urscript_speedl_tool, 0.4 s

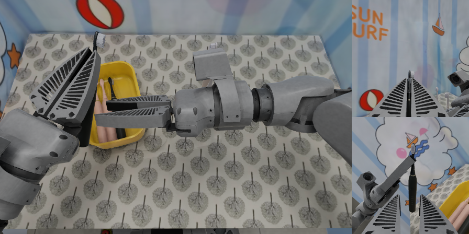R -112 348 163, -100 7 -3, 2 66 75, 50. L -133 279 222, 42 -9 90, 90 -3 -43, 7. Base. Camera 580, 1 91 40, 100 -1 0

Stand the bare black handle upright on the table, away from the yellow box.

speedl(in_tool([-0.004, 0.013, 0.101, 0.00, -0.04, 0.03]), a=5) # right
rq_move(145) # right
speedl(in_tool([0.000, 0.000, 0.000, 0.00, 0.00, 0.00]), a=5) # left
rq_move(255) # left
set_base([0.000, 0.000, 0.000])
